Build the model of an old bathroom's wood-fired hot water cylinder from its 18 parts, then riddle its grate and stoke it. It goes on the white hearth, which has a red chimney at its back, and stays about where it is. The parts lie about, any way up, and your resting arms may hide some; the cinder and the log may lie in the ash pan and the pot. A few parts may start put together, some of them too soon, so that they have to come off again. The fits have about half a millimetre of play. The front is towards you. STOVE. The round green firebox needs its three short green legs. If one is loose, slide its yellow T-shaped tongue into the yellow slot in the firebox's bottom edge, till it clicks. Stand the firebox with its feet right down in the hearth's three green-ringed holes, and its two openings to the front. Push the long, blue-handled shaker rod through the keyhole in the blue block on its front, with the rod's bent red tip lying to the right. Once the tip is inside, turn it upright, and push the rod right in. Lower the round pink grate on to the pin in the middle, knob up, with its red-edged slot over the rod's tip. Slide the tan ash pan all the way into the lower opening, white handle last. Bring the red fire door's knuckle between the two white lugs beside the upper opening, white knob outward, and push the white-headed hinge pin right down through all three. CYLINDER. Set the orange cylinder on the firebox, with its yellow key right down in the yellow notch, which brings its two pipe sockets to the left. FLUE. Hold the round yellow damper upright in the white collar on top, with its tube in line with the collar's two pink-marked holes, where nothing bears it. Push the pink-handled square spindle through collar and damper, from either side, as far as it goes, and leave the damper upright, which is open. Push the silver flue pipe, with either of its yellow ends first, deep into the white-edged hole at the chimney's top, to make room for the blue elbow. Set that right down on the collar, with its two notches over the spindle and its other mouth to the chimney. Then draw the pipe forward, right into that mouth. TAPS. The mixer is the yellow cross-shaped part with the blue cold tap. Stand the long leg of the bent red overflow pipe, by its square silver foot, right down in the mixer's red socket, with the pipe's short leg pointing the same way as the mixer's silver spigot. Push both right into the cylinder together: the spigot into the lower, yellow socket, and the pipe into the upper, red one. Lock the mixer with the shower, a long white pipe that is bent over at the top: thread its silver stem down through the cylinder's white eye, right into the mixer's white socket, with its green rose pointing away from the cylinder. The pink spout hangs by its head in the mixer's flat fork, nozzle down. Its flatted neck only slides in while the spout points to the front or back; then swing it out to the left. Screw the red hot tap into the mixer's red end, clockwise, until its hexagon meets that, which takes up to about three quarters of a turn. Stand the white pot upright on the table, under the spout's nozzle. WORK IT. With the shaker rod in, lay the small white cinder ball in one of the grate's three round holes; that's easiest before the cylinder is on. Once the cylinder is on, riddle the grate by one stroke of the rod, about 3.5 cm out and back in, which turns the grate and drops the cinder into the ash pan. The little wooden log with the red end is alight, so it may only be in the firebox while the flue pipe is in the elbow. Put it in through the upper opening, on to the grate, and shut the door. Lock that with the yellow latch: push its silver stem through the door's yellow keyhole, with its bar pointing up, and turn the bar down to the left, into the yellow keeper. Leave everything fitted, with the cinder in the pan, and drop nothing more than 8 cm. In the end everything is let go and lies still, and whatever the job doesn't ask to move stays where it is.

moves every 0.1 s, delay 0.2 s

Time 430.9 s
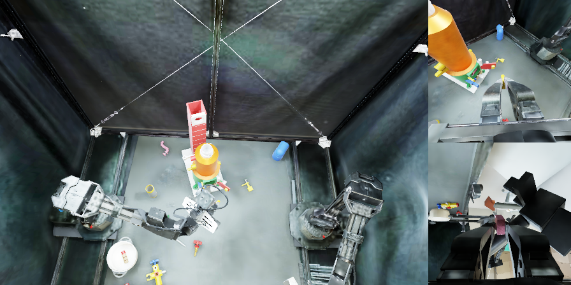C564 R559757220429563467463507593010 L514748311561557555573485434003

R494486525 L495490513501492497498
R492482528 L495485515502491495498
R492485522 L496486512502493496498
R489481519 L495487515502491496498
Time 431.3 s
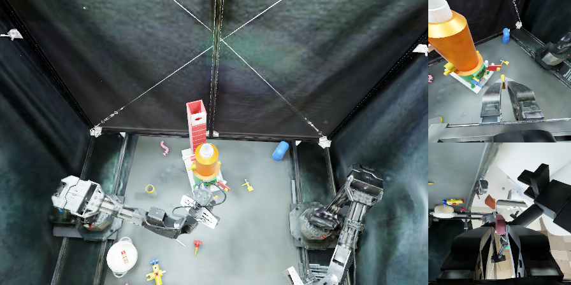C564 R558752228429562466462507592010 L512747316557555561579485440003

R486477519 L492486520503488495498
R481472521498501501491 L491487522503487496498
R479468519497502502491 L490486524504486496498
R478467519498502504491 L489484525504485495498
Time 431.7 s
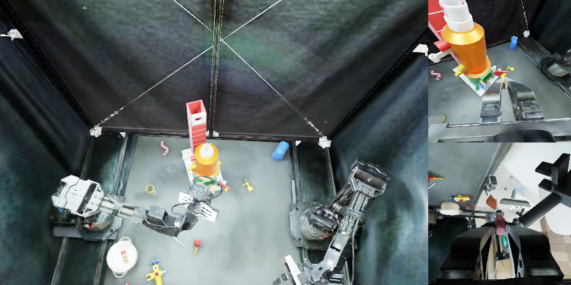C564 R555746237429563467462506592010 L509743322551551569585483450003

R479468518498501504491 L490487523504486496498
R475467514500503507491 L495492513503491497498
R471466510501505510491 L499498503501497499498
R468465508503505513491 L502500498
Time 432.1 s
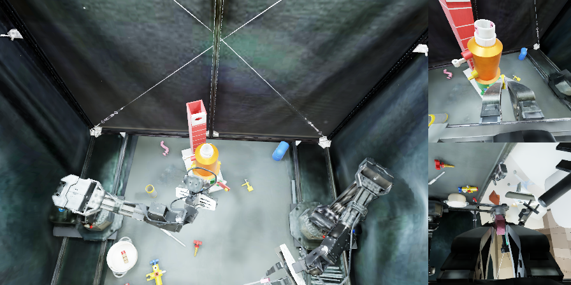C564 R548737244427560468464505593010 L505738330541546579591480464003

R477476505502503509491 L502501498
R477476510502505509491 L502501498
R474473514504506510491 L502501498
R469470518505507512491 L502501498
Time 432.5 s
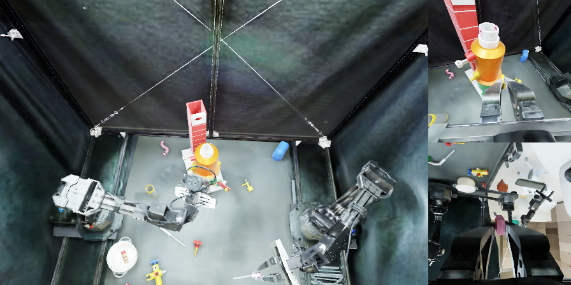C564 R540729248419553474469498595010 L504738331540545580592480466003

R477477514503505509491 L502501498
R478477517504506509491 L502501498
R476476521505507509491 L502501498
R472473527506509511491 L502501498
